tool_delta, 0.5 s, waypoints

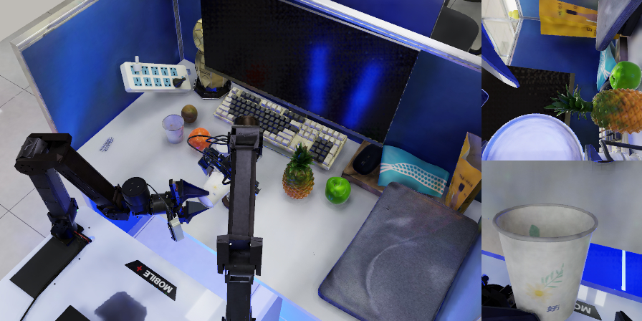R -49 993 692, -35 92 19, 78 39 -49, 82. L -89 1051 679, 100 -6 5, 7 100 -6, 55. Camera 1241, 0 79 61, 100 0 0

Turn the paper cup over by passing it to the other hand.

R504500554501500500501 L500500500500500500498
